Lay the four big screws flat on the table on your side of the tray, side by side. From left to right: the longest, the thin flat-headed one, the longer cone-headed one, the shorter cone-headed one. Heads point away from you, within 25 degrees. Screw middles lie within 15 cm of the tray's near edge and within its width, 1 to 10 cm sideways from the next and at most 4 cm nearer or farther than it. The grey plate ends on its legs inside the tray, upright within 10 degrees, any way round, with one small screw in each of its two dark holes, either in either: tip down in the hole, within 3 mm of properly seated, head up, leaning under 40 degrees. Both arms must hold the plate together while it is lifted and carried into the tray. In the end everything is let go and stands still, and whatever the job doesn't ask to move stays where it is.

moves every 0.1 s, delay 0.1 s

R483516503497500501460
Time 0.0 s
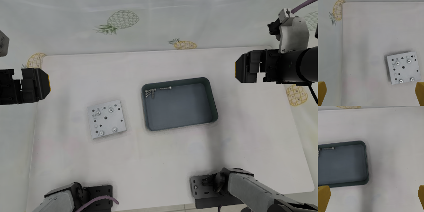C572 R565600305496590544600501506094 L428600292496589545600500508094

R467533505494499502460
R456544507492501504460
R456544506493504504460
R457544507493506504470
R457546507491506504489
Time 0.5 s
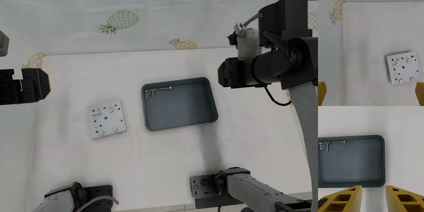C572 R548615307491593536599505513020 L428600292496589545600500508094

R457548508490506504500
R456548508491506503500
R456548508491506503500
R456547508491506504500
R456548508491505504500
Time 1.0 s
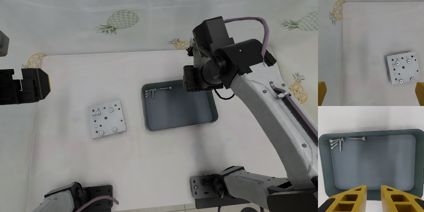C572 R528636311487596524599510511014 L428600292496589545600500508094

R454548506491504504500
R453547505490504504500
R452546505490504505500
R457545506490504505500
R460540508491503504500
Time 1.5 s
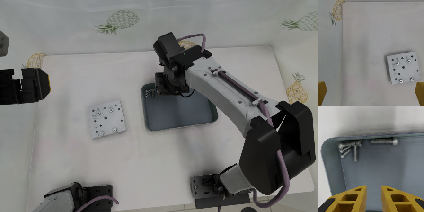C572 R511658313487599511599512508014 L428600292496589545600500508094

R471529508494503503500
R480521508495502502500
R488508507498502502500
R491500508500502503500
R492496507501501503500
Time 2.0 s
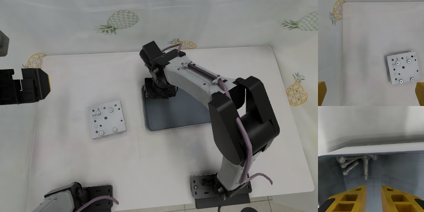C572 R504670313488599501599511506014 L428600292496589545600500508094

R492496507501501503500
R492496507502501503500
R492496506501501503500
R494497505501501503500
R495498503
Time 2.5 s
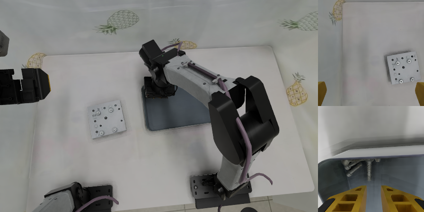C572 R502669314486599502599513505014 L428600292496589545600500508094

R498500501
hold
hold
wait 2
R499506501498502499500
R498510502497504499500
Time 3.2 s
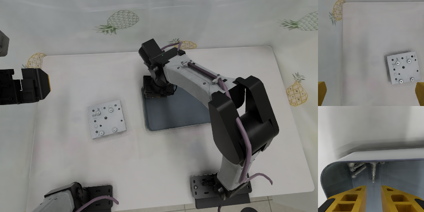C572 R502670315485599502599515504014 L428600292496589545600500508094

R498511502497504499500
R499510500497503499500
R499507501
R499506501498500500500
R499506500
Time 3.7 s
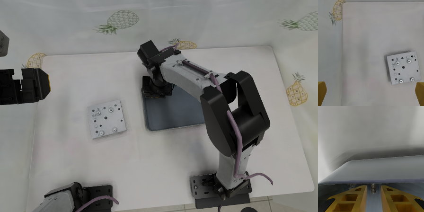C572 R501674315487599499599513500014 L428600292496589545600500508094

R499507500498500499500
R500507499
R501505500
R502505498
R501505498
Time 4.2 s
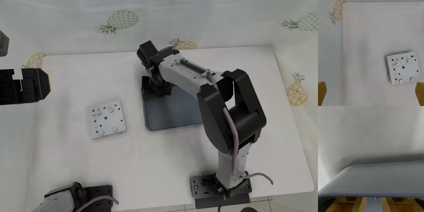C572 R501675316487599498599513500014 L428600292496589545600500508094

R501505498
R502505498
R502505498
R501505498
R502505498
R502505498
R501505498
R501505498
R502505498
R502505498
R502505498499500499486
R502505498498500499486
R502505497
R502505497
R502505497
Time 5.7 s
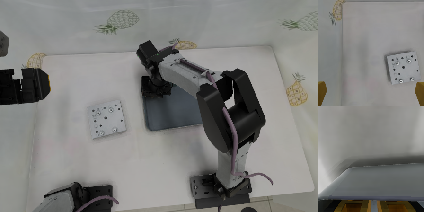C572 R500675316487599498599513500004 L428600292496589545600500508094

R502505497
R502505497
R502505497
R502505497
R503505497
R503505496
R503505496
R503505496
R503505496
R503505496
R503505496
R503505496
R503497493500499499497
R504490489501499500497
R505475484503498501497
R505460479506498503497
R506447474508497504497
R507438472510498504497
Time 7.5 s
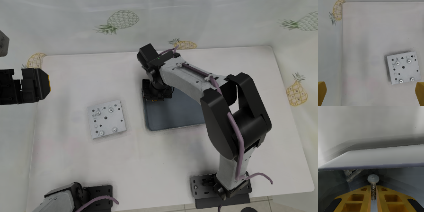C572 R501670310485599500599515503004 L428600292496589545600500508094

R511446459507498501497
R516459447503499497497
R520471439501499493497
R521476439501500492497
R522479441502501492497
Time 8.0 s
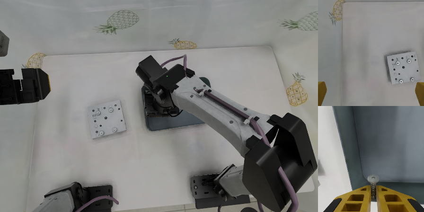C572 R505657291489599499599512508004 L428600292496589545600500508094

R523480443502502493497
R521492452503503494497
R518504460503503495497
R516521471503503496497
R514531479504503497497
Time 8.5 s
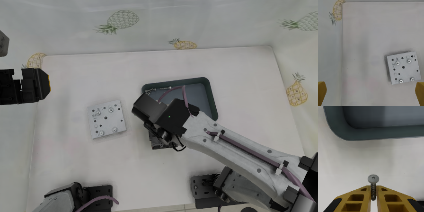C572 R511657268499600496599501511004 L428600292496589545600500508094

R511535486505503499497
R511534489504502499497
R510527494503502498497
R509522498503501498497
R507515501503501499497
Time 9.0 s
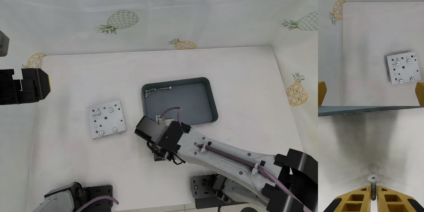C572 R513672262500600497600500509004 L428600292496589545600500508094

R507510501503501499497
R506504501503501499497
R506500502503500499497
R506500502
R506500502
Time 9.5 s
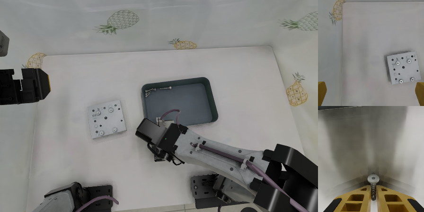C572 R513676262501600497600500509004 L428600292496589545600500508094

R506500502
R506500501
R506500501
R506500502
R505500502
R505500501
R504500501
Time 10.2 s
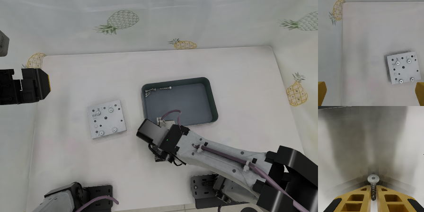C572 R514676262500600499600500509004 L428600292496589545600500508094

R503500501
R502500500
R502500500
R502500500
hold
R501499501500500500514
R500498501500500500512
R495491503502500505508
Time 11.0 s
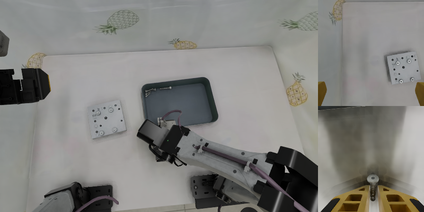C572 R515676262503600501600497509015 L428600292496589545600500508094

R488484504504500510500
R490463506502500507500
R491445507498501503500
R486446517499505506500
R479454528503509511500
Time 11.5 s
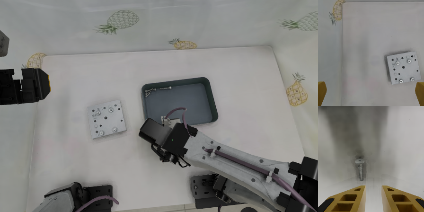C572 R517666263506600501599494508015 L428600292496589545600500508094

R482470530505516515500
R484480530506522517500
R483486533508526520500
R484491534508528520500
R488495532506529519500
